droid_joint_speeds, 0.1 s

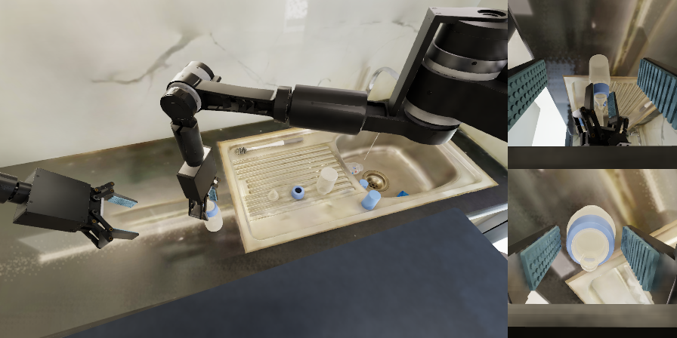R joints -6 105 -43 86 87 3, 455 7 109, 0 1 -100, 82 -57 -1, 56. L joints 3 23 -104 64 -68 58, 432 179 185, 1 -54 -84, 100 1 0, 77. Torso joints 378. Base. Head -17 53. Camera 107 -16 709, 58 -18 -79, -30 -95 0

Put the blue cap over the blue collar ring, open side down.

[0.00, 0.00, 0.00, 0.00, 0.00, 0.00, 0.29, 0.00, 0.00, 0.00, 0.00, 0.00, 0.00, 0.08, 0.000, 0.000, 0.000, 0.00, 0.00, 0.00]
